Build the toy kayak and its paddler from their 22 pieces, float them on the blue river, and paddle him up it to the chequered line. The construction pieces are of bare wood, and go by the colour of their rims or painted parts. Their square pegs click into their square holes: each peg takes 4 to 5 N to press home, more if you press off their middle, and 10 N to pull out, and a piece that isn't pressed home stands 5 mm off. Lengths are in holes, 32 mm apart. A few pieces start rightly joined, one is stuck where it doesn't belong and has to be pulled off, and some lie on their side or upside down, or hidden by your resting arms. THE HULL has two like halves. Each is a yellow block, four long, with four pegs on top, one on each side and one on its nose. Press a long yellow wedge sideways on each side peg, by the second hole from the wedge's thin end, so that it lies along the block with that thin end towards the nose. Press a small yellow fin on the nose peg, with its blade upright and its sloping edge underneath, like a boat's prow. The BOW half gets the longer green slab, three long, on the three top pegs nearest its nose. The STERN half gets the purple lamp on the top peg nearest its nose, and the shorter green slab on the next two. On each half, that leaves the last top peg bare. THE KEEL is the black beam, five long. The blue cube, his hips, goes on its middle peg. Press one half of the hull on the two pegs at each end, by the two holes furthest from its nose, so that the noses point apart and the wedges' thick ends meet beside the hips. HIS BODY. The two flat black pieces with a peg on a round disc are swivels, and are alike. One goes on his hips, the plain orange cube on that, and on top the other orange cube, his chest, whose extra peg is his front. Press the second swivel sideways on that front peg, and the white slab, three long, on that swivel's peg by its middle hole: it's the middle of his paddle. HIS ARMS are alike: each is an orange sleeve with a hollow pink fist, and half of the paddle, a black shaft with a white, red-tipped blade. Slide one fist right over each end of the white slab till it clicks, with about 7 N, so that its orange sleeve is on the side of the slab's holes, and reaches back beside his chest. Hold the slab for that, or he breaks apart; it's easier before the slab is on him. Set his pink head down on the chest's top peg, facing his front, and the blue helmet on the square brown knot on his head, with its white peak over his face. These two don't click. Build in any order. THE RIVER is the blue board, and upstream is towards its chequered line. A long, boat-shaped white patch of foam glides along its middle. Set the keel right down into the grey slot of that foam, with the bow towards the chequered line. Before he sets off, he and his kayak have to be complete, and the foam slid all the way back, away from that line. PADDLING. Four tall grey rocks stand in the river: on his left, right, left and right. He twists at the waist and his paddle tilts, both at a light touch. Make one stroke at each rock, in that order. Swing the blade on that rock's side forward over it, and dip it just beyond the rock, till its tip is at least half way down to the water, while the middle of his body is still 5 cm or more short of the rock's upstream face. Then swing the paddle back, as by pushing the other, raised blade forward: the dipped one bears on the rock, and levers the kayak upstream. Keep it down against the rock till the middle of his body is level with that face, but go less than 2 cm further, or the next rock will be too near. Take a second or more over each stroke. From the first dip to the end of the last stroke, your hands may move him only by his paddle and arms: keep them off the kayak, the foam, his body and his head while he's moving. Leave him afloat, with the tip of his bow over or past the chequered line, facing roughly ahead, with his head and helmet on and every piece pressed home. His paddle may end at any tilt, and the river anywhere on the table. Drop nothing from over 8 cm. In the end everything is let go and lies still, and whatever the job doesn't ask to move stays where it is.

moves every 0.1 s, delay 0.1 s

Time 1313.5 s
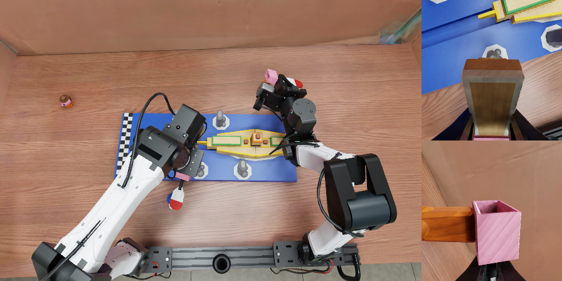C569 R551676369484506598528404510009 L485676304511597519595495468031

R456491478512476488492 L493504501501498505490
R456490478512476488492 L493504501501499505490
R457492477512475488492 L494504501501499505490
R457492477513475488492 L494504500501499505490
R457492476513475488492 L494504501501499505490
